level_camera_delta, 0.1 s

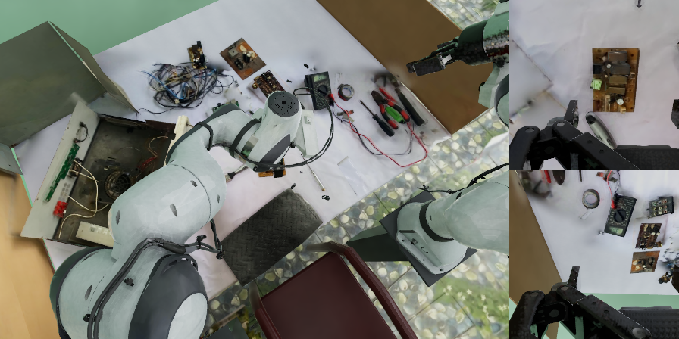R 384 566 443, -25 87 42, -84 2 -54, 88. L 61 886 314, 1 100 -1, 10 -1 -100, 88. Camera 972, 0 95 30, 100 0 0

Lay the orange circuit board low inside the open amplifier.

L502508501501500500500
